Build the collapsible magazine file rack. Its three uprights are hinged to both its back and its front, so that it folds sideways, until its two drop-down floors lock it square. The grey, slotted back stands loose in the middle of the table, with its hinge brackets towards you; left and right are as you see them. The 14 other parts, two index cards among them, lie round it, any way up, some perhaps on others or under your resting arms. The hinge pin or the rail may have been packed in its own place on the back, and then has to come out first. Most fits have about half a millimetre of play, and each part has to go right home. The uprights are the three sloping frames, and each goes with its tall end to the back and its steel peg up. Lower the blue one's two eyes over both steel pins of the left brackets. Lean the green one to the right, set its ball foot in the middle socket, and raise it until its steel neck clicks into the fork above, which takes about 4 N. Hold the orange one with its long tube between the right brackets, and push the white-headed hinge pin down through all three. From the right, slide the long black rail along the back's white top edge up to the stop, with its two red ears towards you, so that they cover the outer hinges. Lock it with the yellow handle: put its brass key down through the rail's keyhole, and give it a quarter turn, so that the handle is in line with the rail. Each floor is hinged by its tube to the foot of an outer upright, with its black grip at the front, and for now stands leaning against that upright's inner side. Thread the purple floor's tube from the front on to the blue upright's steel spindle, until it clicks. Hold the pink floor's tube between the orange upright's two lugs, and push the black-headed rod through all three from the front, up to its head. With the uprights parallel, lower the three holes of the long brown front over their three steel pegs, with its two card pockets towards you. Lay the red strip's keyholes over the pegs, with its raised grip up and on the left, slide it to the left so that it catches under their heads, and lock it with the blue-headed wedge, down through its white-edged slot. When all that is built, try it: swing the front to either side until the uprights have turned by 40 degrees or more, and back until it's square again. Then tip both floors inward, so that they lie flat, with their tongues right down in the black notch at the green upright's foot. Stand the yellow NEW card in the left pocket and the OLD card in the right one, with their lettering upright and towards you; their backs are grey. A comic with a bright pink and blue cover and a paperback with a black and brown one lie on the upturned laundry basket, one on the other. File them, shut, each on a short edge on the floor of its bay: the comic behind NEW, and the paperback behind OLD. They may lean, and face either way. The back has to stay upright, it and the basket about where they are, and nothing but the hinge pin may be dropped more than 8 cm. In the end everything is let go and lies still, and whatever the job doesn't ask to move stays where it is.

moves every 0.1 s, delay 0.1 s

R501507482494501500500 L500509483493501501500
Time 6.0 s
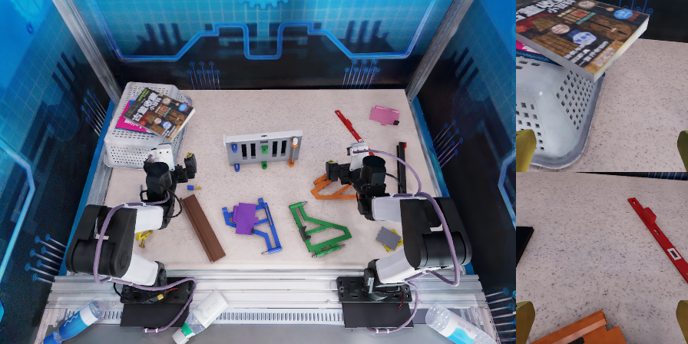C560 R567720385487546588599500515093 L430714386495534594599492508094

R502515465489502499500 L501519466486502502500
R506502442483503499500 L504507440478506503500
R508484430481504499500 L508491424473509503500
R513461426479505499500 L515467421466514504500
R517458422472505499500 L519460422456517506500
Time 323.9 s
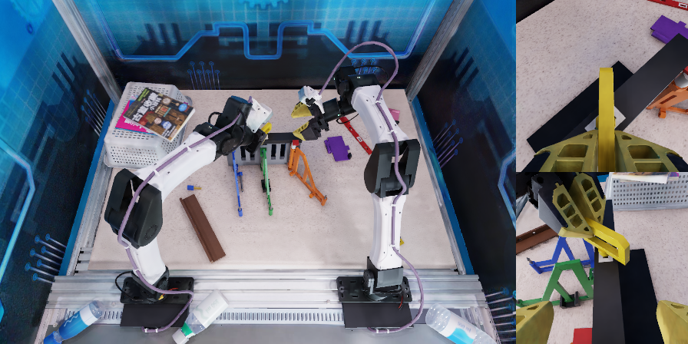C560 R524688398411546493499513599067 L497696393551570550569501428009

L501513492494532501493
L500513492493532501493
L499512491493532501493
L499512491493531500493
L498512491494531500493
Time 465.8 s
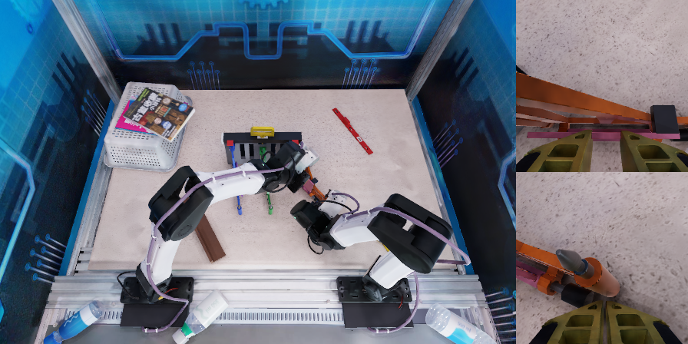C560 R546739354518565574584530454000 L531722374553574542563500422018

R488496505501498506500
R488496506501498506500
R487496507501498506500
R486496508501498506500
R485496509501498506500
R484496510501498506500
R484496510501498506500
R484496510501498506500
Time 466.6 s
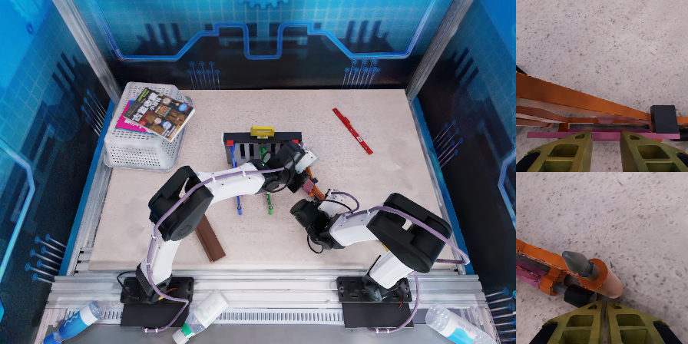C560 R546739355518565574584530454000 L531722374553574542563500422018

R485496509501498506500
R485496509501498506500
R484495509501498506500
R484495509501498506500
R484495509501498506500
R484495509501498506500
R484495509501498506500
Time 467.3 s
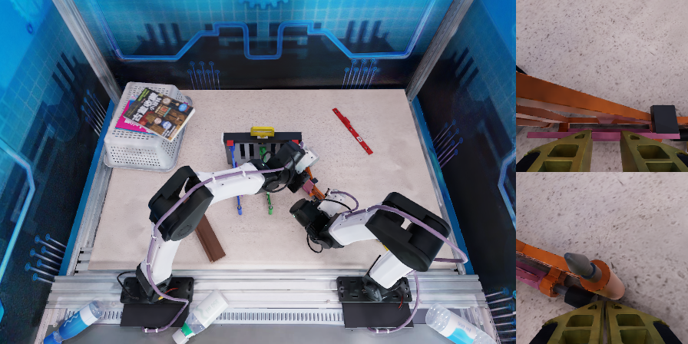C560 R546739355519565574584529454000 L531722374552574542563500422018

R485495509502498506500
R500500500500500500500
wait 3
R499499500 L500501501
R499499499501499502500
R499498499 L501501501
R498498498501499504500 L501502500
R498497498501499504500 L501502500
R498496497501499505500 L501503501
R497496497501498506500 L501502501
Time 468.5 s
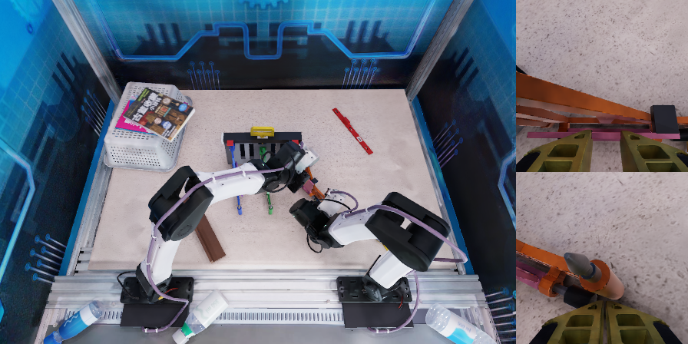C560 R546739355519565574584528454000 L530722374552574542563500422018

R497496497502498506500 L501503501
R496496496501498506500 L501502501
R495495497501499505500 L501502501
R493494496501499505500 L501503501
R493495495501499504500 L501502501
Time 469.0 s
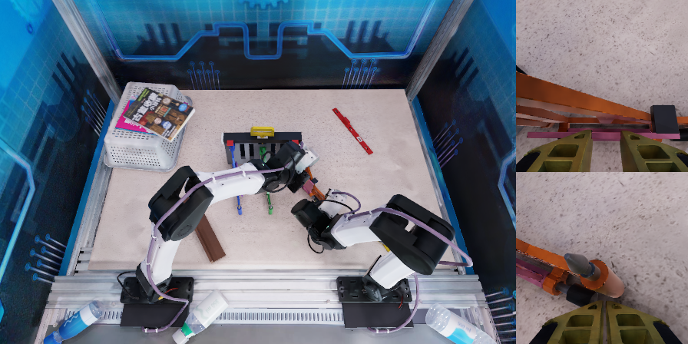C560 R546738354516565574583531454000 L531722374552574542563500422018

R495496496500499503500 L501503501
R495496496 L501502501
R496497496 L502502501
R496496496500499503500 L501502501
R495496497500499503500 L501502501
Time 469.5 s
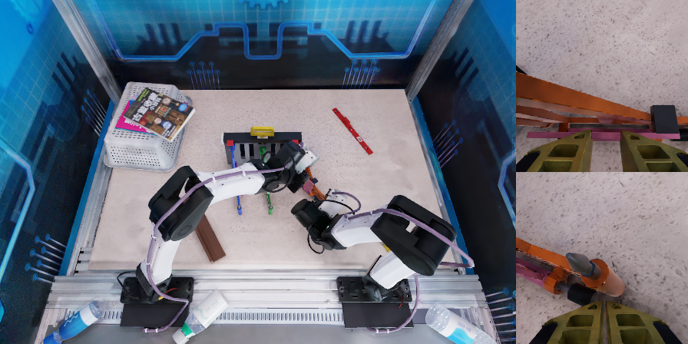C560 R546738354516565574583532454000 L531722374552574542563500422018

R495496497500499503500 L501502501
R495497497500499503500 L502502501
R495497497500499503500 L501502501
R495497497500499503500 L501502501
R495497497500499503500 L501502501
R495497497500499503500 L501502501
R496497497 L501502501
R497499497 L501502501
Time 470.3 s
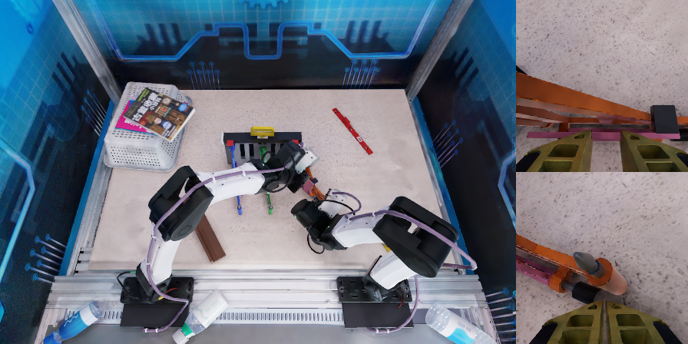C560 R545737354515564575583534455000 L531722374552574542563500422018

R499501498 L501502501
R500502498 L501502501
R500502498 L501502501
R500501498 L502502500
R500502498 L501502500
R500502499 L501502501
L501502501
L501502501
L501502501
L501502501
L501502501
L501502501
R498501501 L501502501
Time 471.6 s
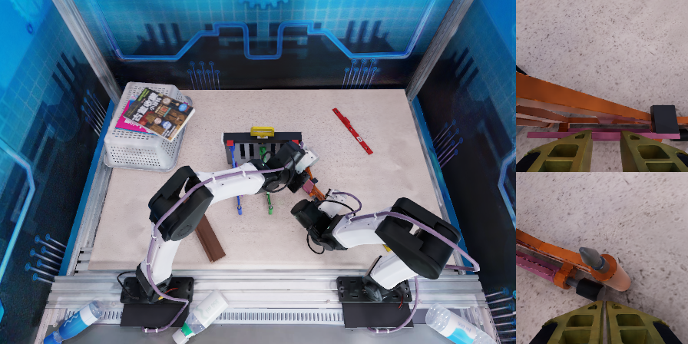C560 R544737353514565574583534455000 L531722374552574542563500422018

R496501503500499501500 L501502501
R495501504 L501502501
R494501505 L501502501
R494500507 L501502500
R494500508 L501502501
R492499510 L501502501
R491498511 L501502501
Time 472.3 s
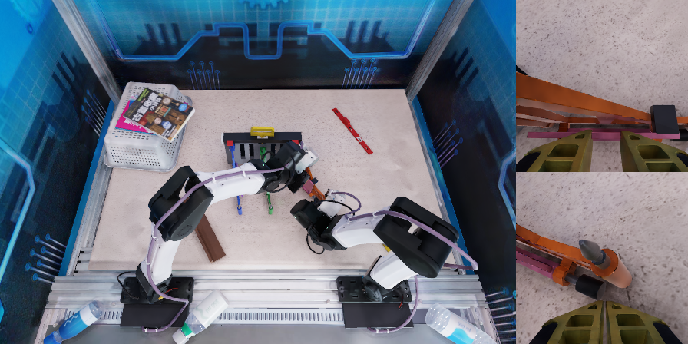C560 R544738354513566574583533455000 L531722374553574542563500422018

R491498511 L501502500
R492497510 L501502501
R493498510 L501502501
R493498510 L501502501
R494498510 L501502500
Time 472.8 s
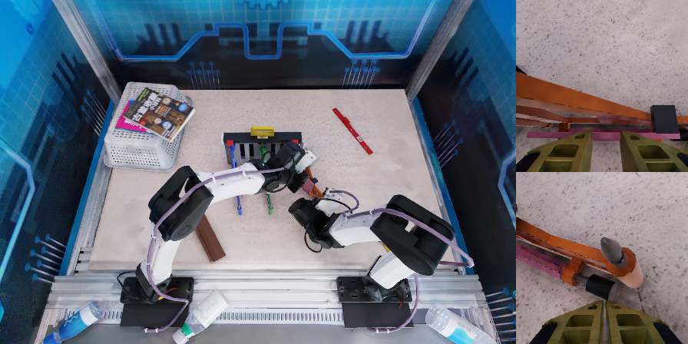C560 R542738355513566574583534456000 L531722374553574542563500422018

R495498509 L501502500
R496498508 L501502501
R496498508 L501502501
R496498508 L501502501
R496498508 L501502500
R496498508 L500502501
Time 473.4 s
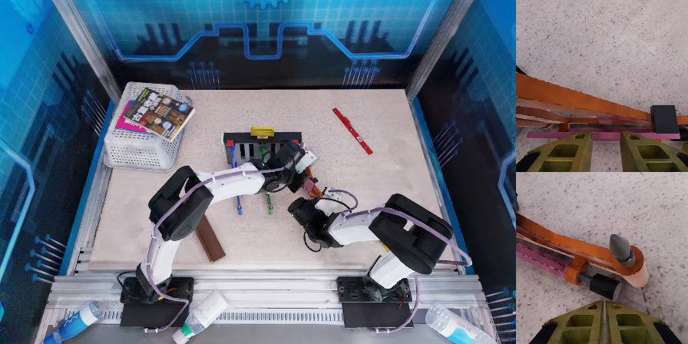C560 R542738355512566574583534456000 L531722374553574542563500422018

R497498508 L500502501
R498498507 L500502500
R499498505 L501502500
R499499503 L501502500
R500499503 L500502501
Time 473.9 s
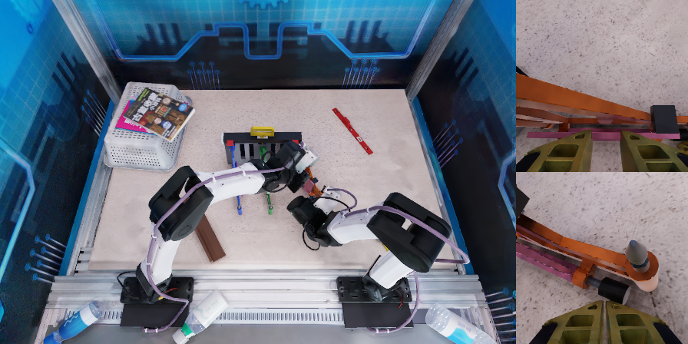C560 R541737357512565575583535456000 L531722374553574542563500422018

R500499503 L500502501
R500500502 L500502500
R500500502 L501502500
R500500502 L500502500
R500499502 L500502500
R500499502 L500502500
R500499502 L500502500
R500499502 L500502500
R500500502 L500502500
L500502500
L500502500
L500502500
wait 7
R503500498
R505500495500500499500
R506500493
R508500491
R510500488
R511500486
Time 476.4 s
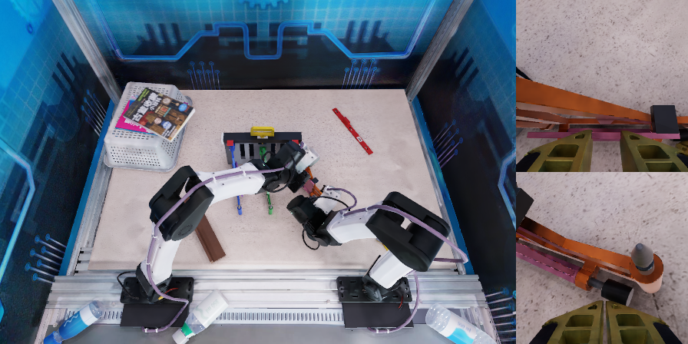C560 R541738356512565575583534456000 L531722374553574542563500422018

R511499487
R512500488
R512501491
R512502493
R511502496
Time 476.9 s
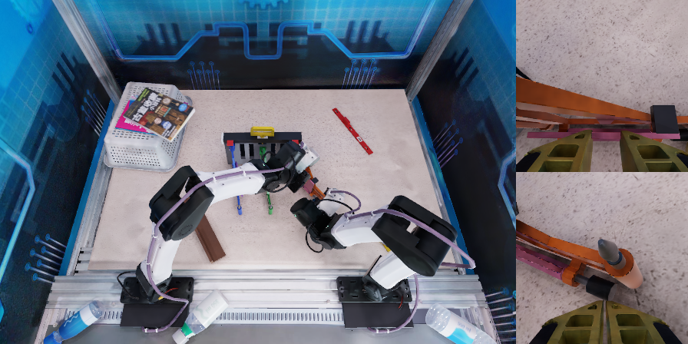C560 R543738354512566575583534456000 L531722374553574542563500422018

R511501498
R509501498
R508500497
R507500497
R507500497
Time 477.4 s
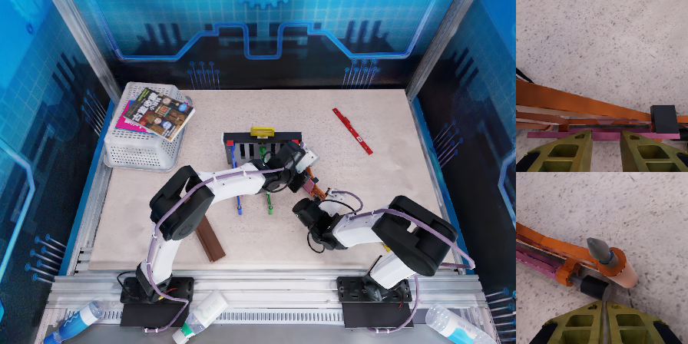C560 R544738355512565575584534457000 L531722374553573543563499423018

R508500497
R508500497
R507500497
R507500497
R508499495
R508499493501500500500
R508498492
R508498491
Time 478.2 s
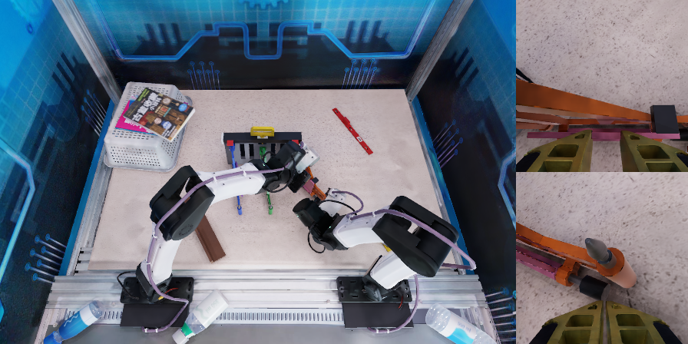C560 R545738354512565575584534457000 L531722374553573543563499423018

R507498493
R508499493501499499500
R510501494
R511502495
R508500497
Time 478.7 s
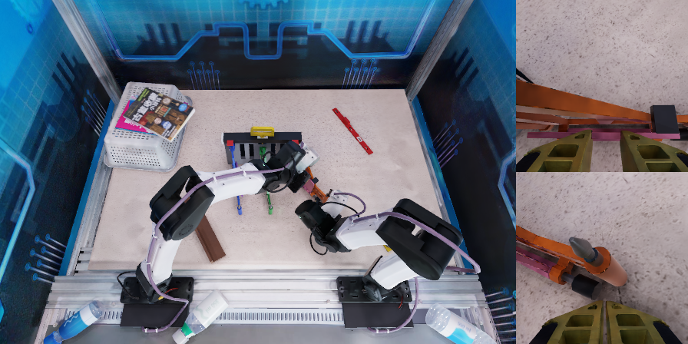C560 R547738353512565575584533458000 L531723374553573543563500422018

R505500497
R503499496
R504500496
R504500495
R504500495
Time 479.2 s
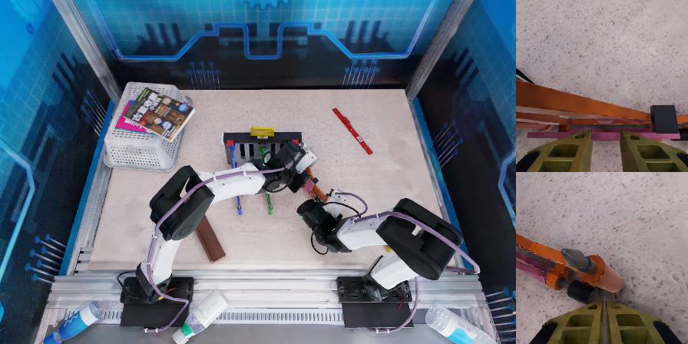C560 R547738354512564576584534458000 L531723374553573542563500422018

R504501495
R504501495
R504501495
R505501495
R505501495
R503500496
R502499497
R501499497
R502499497
R502500497
R502500497
R502500497
R502500497
R502500497
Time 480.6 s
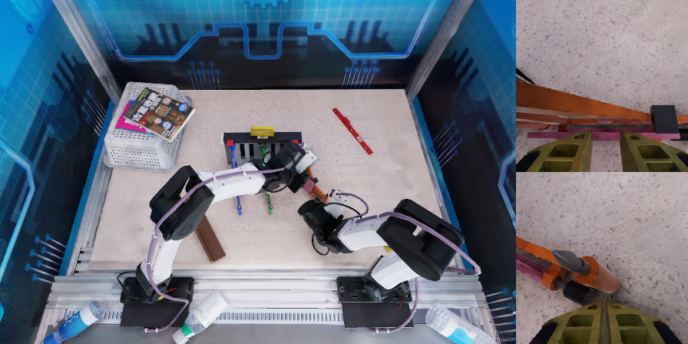C560 R548738353512564576584533458000 L531723374553574542563500422018

R501500497
R500500498
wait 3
R499501500
R498501501
R498501502
R497501503
R497501504
R497501504
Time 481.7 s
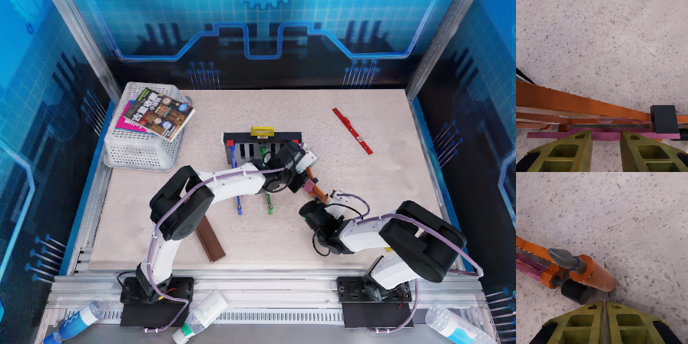C560 R548738353511564576584534459000 L531723374553574542563500422018

R496501505
R496501506499501499500
R495501507
R495501508
R495501507
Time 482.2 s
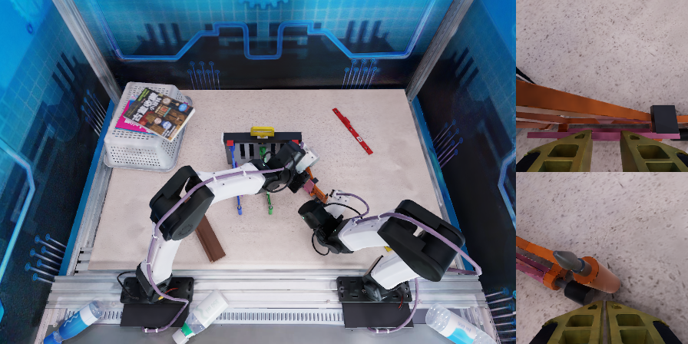C560 R547738354511564576584535459000 L531723374553574542563500422018

R496501506
R495500506
R495500506
R495501506
R496502505
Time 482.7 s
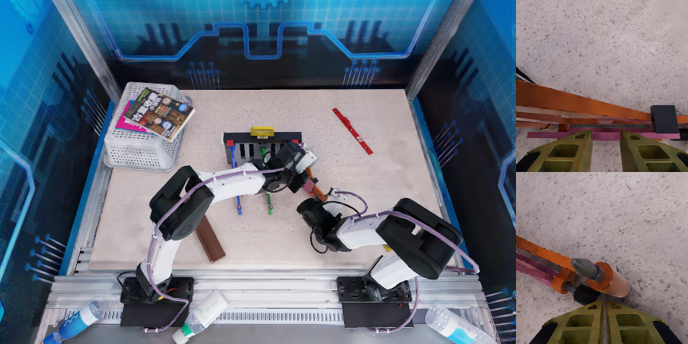C560 R546737355511564576584535459000 L531723374553574542563500422018

R496502505
R496501505
R495501506
R494501506
R494500506
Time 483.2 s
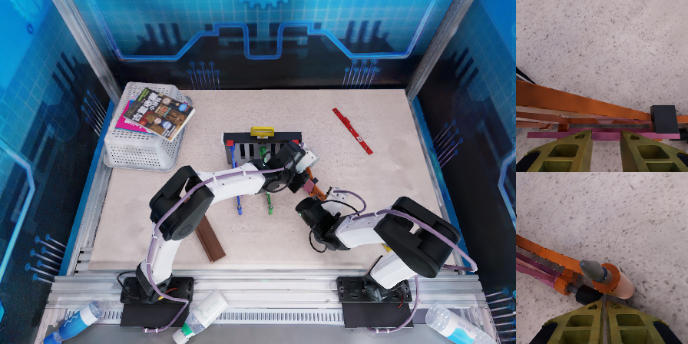C560 R545738356511564576584534458000 L531723374553574542563500422018

R494500506
R494500506
R494500506
R494500506
R494500506
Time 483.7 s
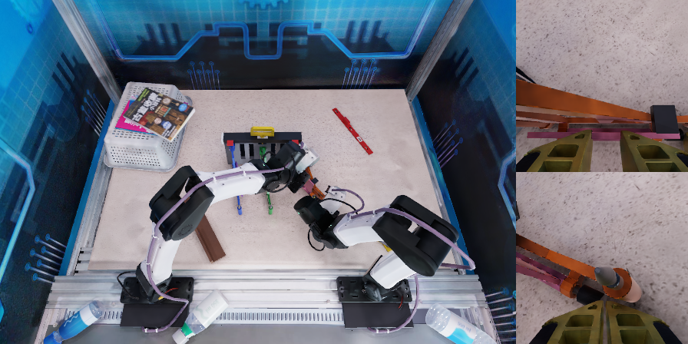C560 R544737356511564576584534458000 L531723374553574542563500422018

R494500506
R495500505
R495500505
R496500504
R496500504
R496500504
R496501504
R496501504
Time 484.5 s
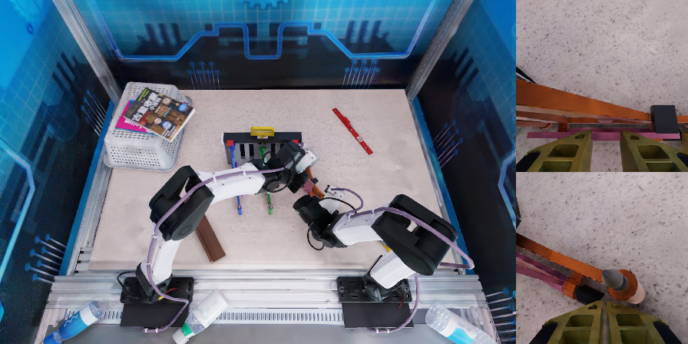C560 R544737357512565575584534458000 L531723374553574542563500422018

R496500504
R497500503
R497500503
R497500503
R497500503
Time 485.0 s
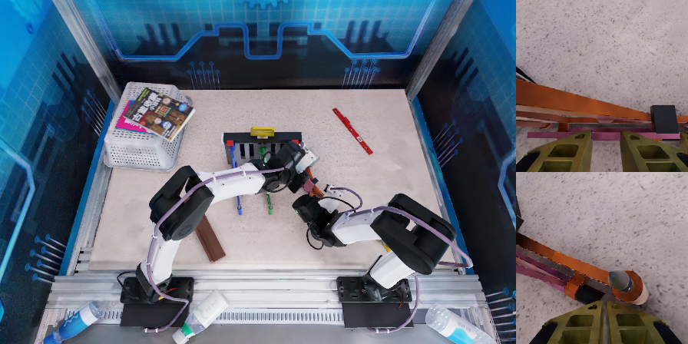C560 R544737357512565575585533458000 L531723374553574542563500422018

R498500502
R498500502
R498499502
R497499502
R497498502
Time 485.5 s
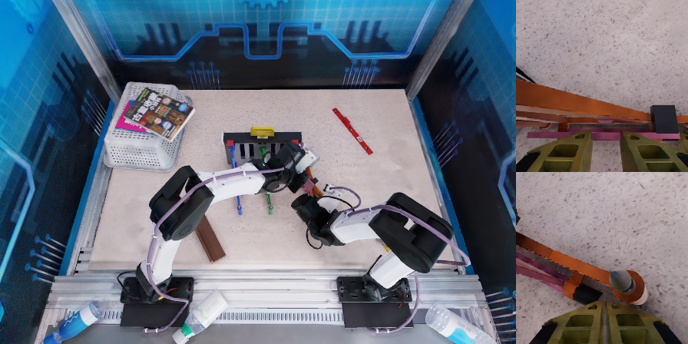C560 R544738357513565574585532457000 L531723374553574542563500422018

R497498502
R506498492501502500500
R514498482500503499500
R516490478500503498500
R517483474500503497500
R513478476501499493500
R512479476501496489500
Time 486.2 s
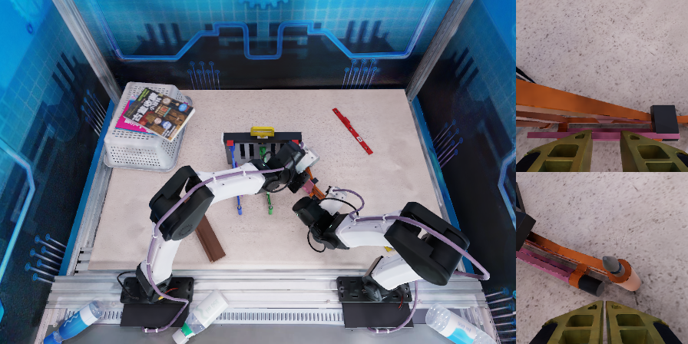C560 R544732353510564576583536458000 L531723374553574542563500422018

R496481481504484482500
R481481487507474476500
R470483493510465469500
R465483498513460465500
R463481500516460464540
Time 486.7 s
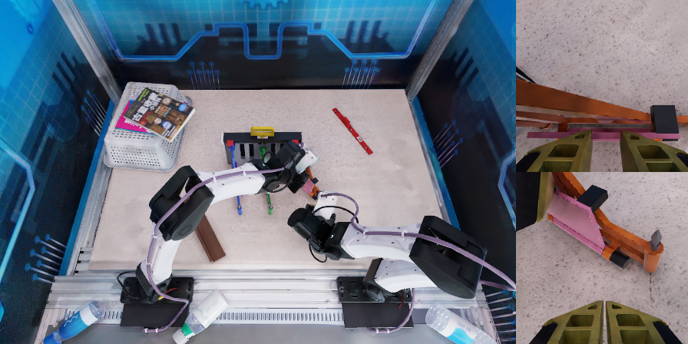C560 R535726347498559581598516490000 L531723374553574542563500422018

R463482497518460463540
R465483491520461462537
R468483487523461463513
R470486482525462464506
R471487479526462465500
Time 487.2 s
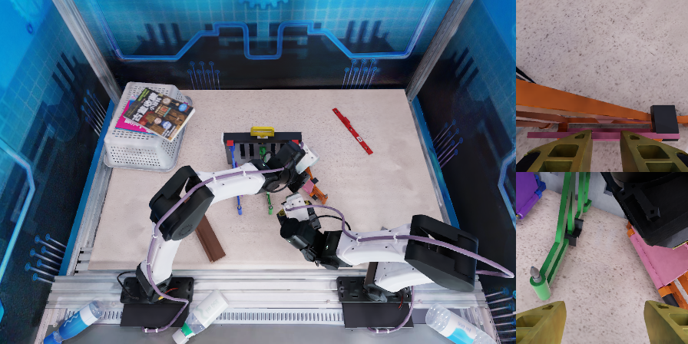C560 R518721342473545585584467544051 L531723374553574542563500422018

R469487477528462467500
R468485475529462469500
R467486473531461470500
R465486470531460471500
R464486468532460473500
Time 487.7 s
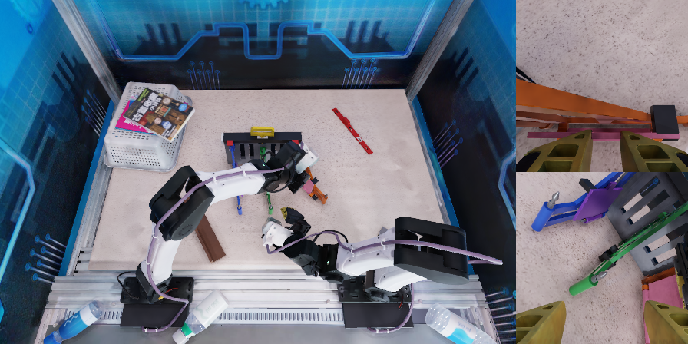C560 R507719333450534579536424555051 L531723374553574542563500422018

R463486466533460474500
R466487467532462477500
R469489468531463479500
R476491472526469483500
R481494475522474486500
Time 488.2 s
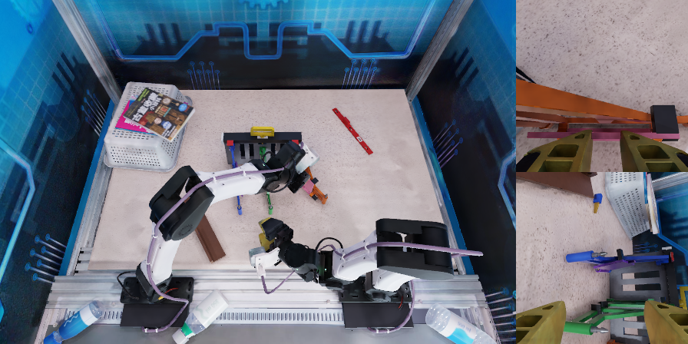C560 R497717325431529566493406534051 L531723374553574542563500422018

R486495479517480491500
R490496483512484494500
R493495487508489498500
R495494490505492501500
R497494491503493502500
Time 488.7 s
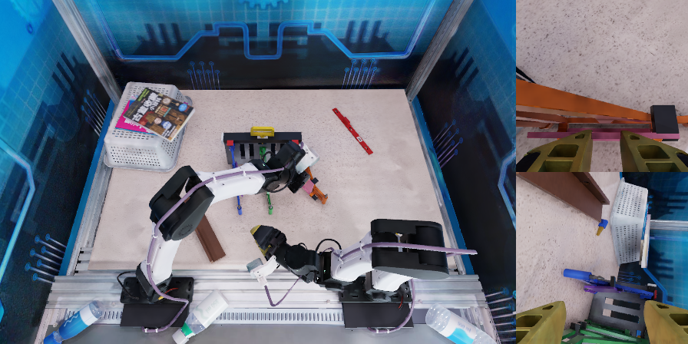C560 R494717322425528560478404518051 L531723374553574542563500422018

R497495492501494503500
R498495492501495503500
R498495493501496504500
R499495493501496504500
R499495493500496504500
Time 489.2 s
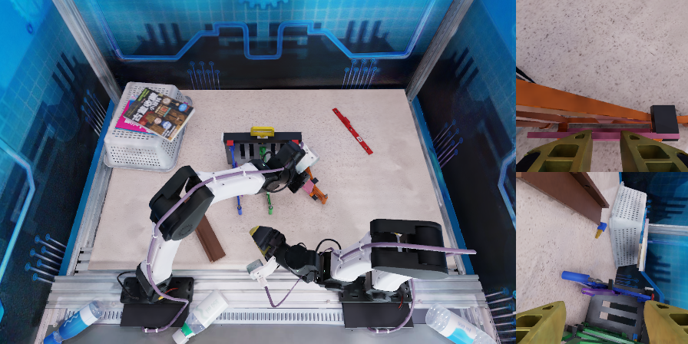C560 R494717322424528559478404517051 L531723374553574542563500422018

R499495493500496503500
R499495493500496503500
R499495493500496503500
R499495493500496503500
R499495493500496503500
R499495493500496503500
R500495494500496503500
R500495495501497503500
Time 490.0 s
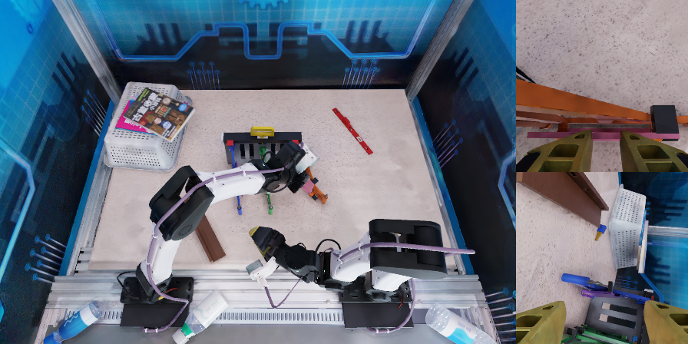C560 R494717321423528557478404517051 L531723374553574542563500422018

R501495497501498503500
R500494498
R501496499
R501497499
R501498499
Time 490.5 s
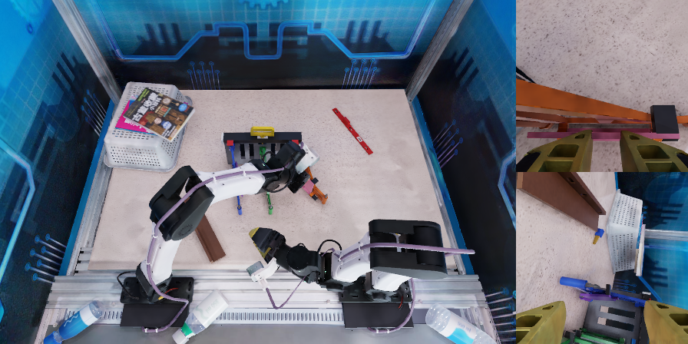C560 R493717320422526556479404516051 L531723374553574542563500422018

R501498499
R501498499
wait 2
L501500500499500501509
L501500501
L502500501498500502500
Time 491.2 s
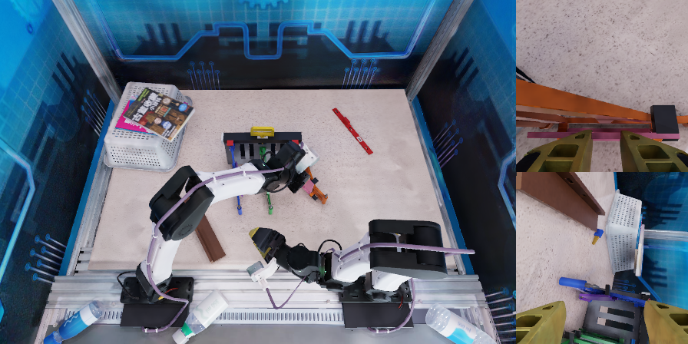C560 R494716320421526556479403516051 L531723374553574542563500422018

L502500502498500503500
L503500502498500503500
L503501502497500504500
L503502503497500504500
L503502503497500504500
